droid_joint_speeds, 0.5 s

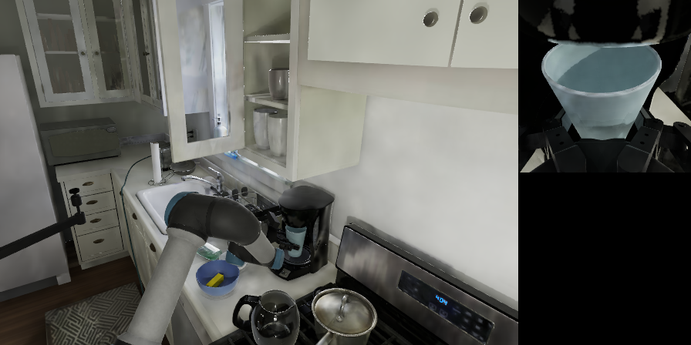R joints -142 -38 85 -185 -136 34, 449 -656 110, -26 -84 -47, -95 30 0, 70. Camera -487 102 882, 79 -49 -35, -53 -85 0

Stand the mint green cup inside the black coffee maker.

[0.00, 0.01, -0.01, -0.01, -0.01, -0.02, 0.00]
